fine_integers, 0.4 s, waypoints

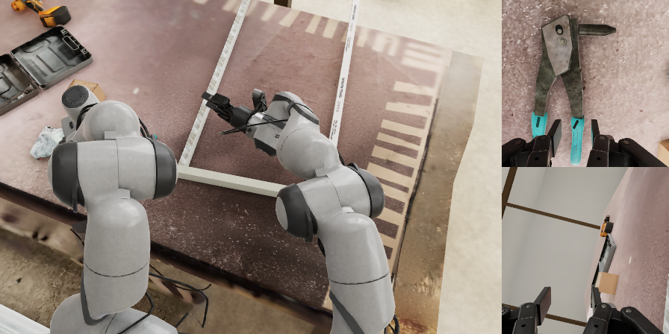R 756 228 193, 44 90 0, 21 -10 -97, 50. L 605 533 94, 24 10 -97, 29 94 17, 37. Camera -115 -31 1220, 53 7 -85, 14 -99 0
75575,22828,19259,-15811,1836,-5412,4979,60505,53325,9354,4652,28726,2065,3691

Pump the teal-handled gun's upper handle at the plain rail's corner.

75577,22810,19254,-15812,1835,-5413,5004,60579,53397,9147,4643,28739,2096,3626
